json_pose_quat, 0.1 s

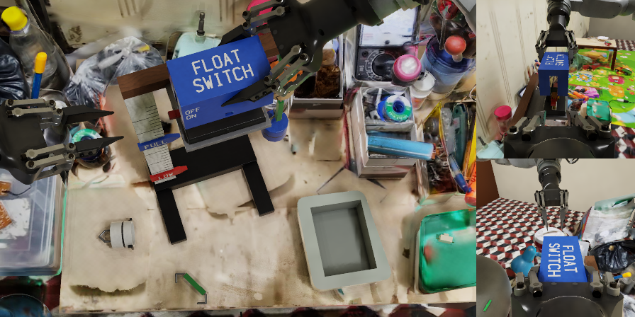R 477 -27 481, -24 83 -50, 96 27 0, 61. L 428 107 466, 32 -85 -42, -93 -35 0, 33. Camera 121 -30 1148, 36 -2 -93, -4 -100 0
{"right": {"position": [0.477, -0.027, 0.481], "rotation": [0.400, -0.522, -0.690, -0.301], "gripper": 0.061}, "left": {"position": [0.428, 0.107, 0.466], "rotation": [0.304, 0.694, -0.480, 0.443], "gripper": 0.033}}

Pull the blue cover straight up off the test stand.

{"right": {"position": [0.468, -0.036, 0.496], "rotation": [0.399, -0.520, -0.691, -0.304], "gripper": 0.020}, "left": {"position": [0.429, 0.107, 0.466], "rotation": [0.304, 0.694, -0.479, 0.442], "gripper": 0.031}}
